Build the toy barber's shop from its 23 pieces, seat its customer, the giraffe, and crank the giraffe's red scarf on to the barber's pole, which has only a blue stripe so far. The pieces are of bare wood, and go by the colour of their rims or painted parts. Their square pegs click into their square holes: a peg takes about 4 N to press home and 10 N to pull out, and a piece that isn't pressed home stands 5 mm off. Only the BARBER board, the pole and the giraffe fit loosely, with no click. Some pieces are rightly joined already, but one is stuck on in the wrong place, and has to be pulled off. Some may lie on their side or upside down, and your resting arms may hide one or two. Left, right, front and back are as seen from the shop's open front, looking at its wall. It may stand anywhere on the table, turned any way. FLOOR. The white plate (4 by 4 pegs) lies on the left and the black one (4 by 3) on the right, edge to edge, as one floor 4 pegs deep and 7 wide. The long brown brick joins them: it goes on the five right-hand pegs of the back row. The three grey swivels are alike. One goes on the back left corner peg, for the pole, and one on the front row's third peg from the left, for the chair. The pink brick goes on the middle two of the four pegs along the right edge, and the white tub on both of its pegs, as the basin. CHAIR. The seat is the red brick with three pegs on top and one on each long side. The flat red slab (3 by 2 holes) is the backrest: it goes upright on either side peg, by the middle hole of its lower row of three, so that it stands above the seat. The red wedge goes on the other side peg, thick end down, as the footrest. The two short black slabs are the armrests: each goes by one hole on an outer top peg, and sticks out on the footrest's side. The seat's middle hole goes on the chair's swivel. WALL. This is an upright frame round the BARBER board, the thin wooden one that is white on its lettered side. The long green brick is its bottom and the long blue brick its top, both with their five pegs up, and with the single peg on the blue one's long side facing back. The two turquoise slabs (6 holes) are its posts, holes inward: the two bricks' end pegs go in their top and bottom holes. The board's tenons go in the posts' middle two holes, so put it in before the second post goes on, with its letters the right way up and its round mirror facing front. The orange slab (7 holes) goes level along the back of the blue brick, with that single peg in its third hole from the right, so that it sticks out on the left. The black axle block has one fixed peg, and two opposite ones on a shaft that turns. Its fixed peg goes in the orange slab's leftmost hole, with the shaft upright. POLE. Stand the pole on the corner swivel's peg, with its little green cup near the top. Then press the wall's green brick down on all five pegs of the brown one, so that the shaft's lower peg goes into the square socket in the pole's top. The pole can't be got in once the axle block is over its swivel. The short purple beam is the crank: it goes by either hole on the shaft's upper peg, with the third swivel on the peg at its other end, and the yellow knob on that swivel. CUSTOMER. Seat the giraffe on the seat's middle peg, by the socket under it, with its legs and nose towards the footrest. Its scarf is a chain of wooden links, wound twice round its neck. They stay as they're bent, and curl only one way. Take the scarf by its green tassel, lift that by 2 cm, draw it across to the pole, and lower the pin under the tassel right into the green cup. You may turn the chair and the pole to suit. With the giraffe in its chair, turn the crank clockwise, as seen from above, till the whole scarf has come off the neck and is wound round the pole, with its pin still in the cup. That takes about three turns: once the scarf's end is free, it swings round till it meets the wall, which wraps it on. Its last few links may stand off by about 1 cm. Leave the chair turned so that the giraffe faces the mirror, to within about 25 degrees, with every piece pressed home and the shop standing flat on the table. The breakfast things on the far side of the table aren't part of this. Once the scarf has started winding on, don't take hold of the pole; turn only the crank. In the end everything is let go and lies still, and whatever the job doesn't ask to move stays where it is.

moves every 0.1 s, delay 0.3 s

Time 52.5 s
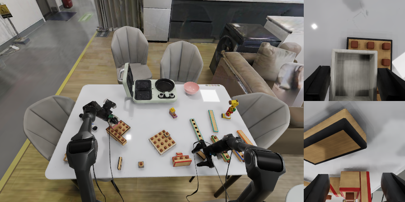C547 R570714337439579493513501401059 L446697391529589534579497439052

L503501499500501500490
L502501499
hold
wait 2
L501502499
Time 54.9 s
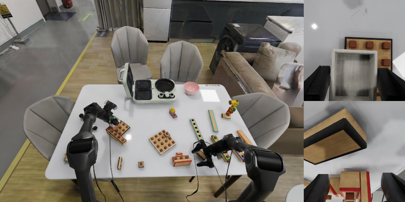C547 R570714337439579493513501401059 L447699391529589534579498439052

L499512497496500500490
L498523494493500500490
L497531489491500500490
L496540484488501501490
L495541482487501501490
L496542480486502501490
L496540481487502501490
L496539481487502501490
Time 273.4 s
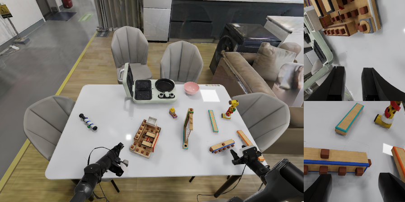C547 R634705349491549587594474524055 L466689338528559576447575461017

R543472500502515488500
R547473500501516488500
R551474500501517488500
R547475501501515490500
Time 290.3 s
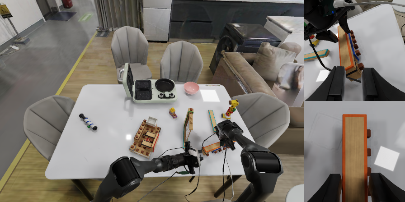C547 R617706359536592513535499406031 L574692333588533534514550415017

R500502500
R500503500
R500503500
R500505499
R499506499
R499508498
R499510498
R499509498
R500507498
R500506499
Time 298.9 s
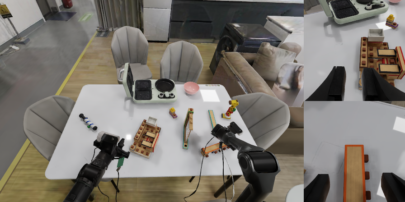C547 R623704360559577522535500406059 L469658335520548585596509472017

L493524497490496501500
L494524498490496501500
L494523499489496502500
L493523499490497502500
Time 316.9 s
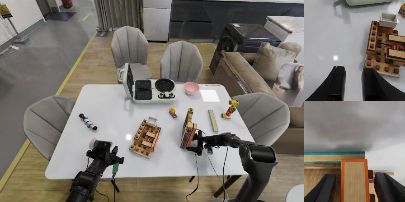C547 R561710357426564519474499403043 L462665329513556582598502483017

R522483496501500499500
R527478496503499497500
R528479500505496494508
R527483503506494491508
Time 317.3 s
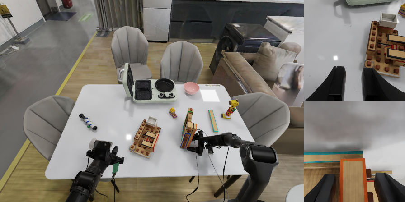C547 R563708356425564518475497403043 L462665329513556582598502483017

R525489510509490488512
R524494514510488485509
R524497518512487484500
R524500519512486483500
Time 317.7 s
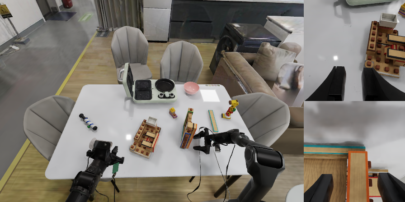C547 R570704357428567517480503402053 L462665329513556582598502483017

R524502520512486482500
R524502521513486482500
R523501522513485481500
R523501523514485481500
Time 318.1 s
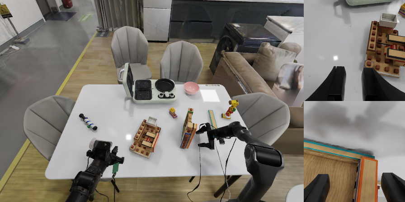C547 R577702363436575514497516401060 L462665329513556582598502483017

R524500524514485481500
R524499525515486481500
R526498526515486481500
R527497528516486480500
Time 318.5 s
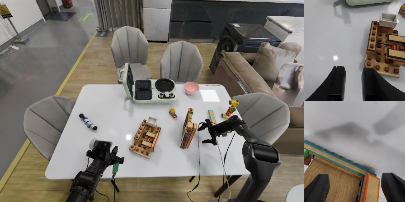C547 R583704369448585512521527406060 L462665329513556582598502483017

R527497530518486480500
R528496531518486479500
R528494533519486479500
R529493534519486479500
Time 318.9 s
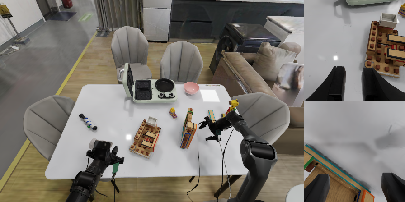C547 R588705373458590513539531413060 L462665329513556582598502483017

R529492535520485479500
R530491535521485479500
R530489536521485478500
R530487537521485478500
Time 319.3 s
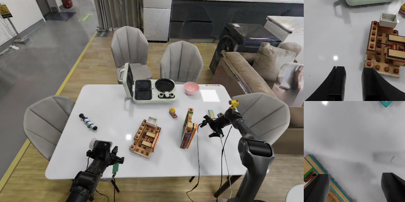C547 R593706379469594516559532426060 L462665329513556582598502483017

R531485538522485478500
R531484538522484478500
R531482539523484477500
R532481540523484477500
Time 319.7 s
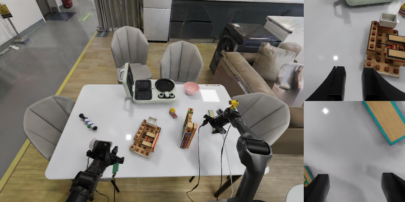C547 R599708385480595523576530442060 L462665329513556582598502483017

R533479541524484477500
R533477541524484477500
R534475541524485477500
R534472540524486477500
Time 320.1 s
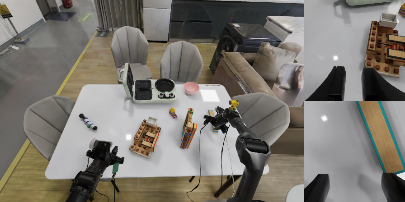C547 R605710391489594532589524461060 L462665329513556582598502483017

R530471535522490481500
R527471533521492483500
R526472532520494485500
R525472531519494486500
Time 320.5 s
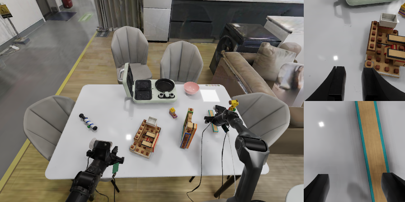C547 R610712397495591542597514480060 L462665329513556582598502483017

R523471530518496487500
R521469529518497488500
R520469529518499489500
R520470529518499490500
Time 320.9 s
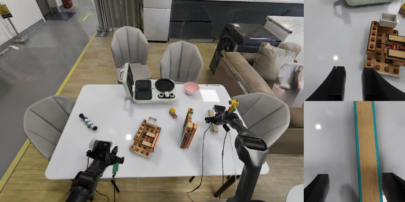C547 R613714401498589546599508489060 L462665329513556582598502483017

R520470529518499490500
R519467527517499491500
R518466525517500491500
R517465523516501492500
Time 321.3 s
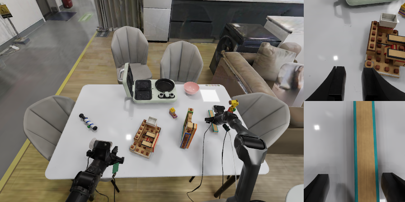C547 R614715403499588548600505493060 L462665329513556582598502483017

R517464523516502492500
R517464522516502492500
R517464522516502492500
R515466520515501493500
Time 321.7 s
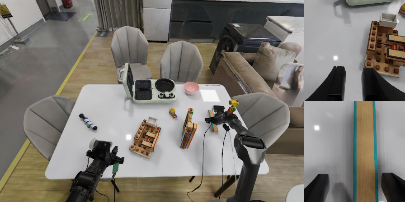C547 R614716404499587549600505495060 L462665329513556582598502483017

R513471517513501494500
R509479513510501496500
R505488509506501497500
R503494505503500498500
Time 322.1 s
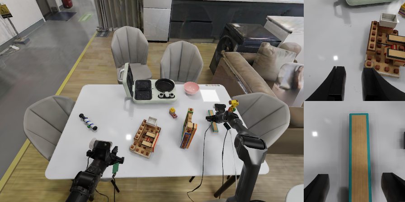C547 R616712407502584555600502494060 L462665329513556582598502483017

R501497503
R500499502
hold
hold
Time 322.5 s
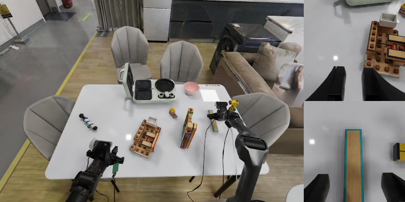C547 R618708409504580560600500493060 L462665329513556582598502483017

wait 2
R499508503
R499515506499500501500
R500520508
R499522508
R498520507
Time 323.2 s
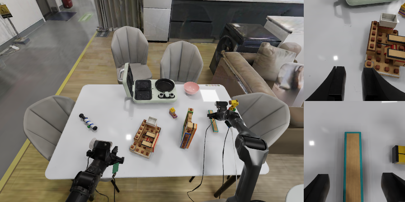C547 R619708411505579561600499493060 L462665329513556582598502483017

R497516506
R497513506498499501500
R496509504
R496509503
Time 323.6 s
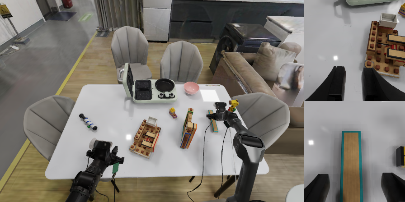C547 R619713413505580560600499493060 L462665329513556582598502483017

R496511502
R496513503
R495512501
R495509499
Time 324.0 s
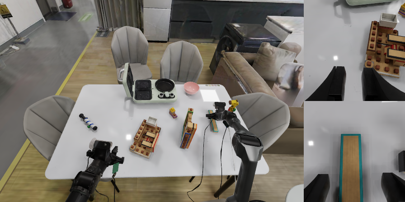C547 R619715415505579560600499493060 L462665329513556582598502483017

R495506498
R496505498499500501460
R495505498499500501460
R495505498498500501473
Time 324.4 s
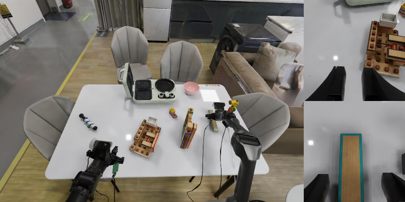C547 R619717416505580560600499493060 L462665329513556582598502483017

R497505498498500501488
R497504498499500501488
R498504498499500500488
R498504498
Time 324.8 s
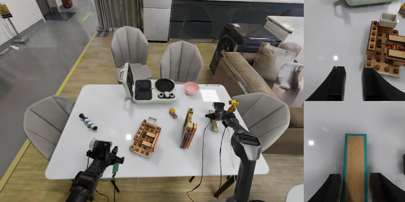C547 R619717416504580560600500493031 L462665329513556582598502483017

R499504498
R500504498
R500503498
R500503498
R500503498
R500503498
R499503498
R499503499
R500503499
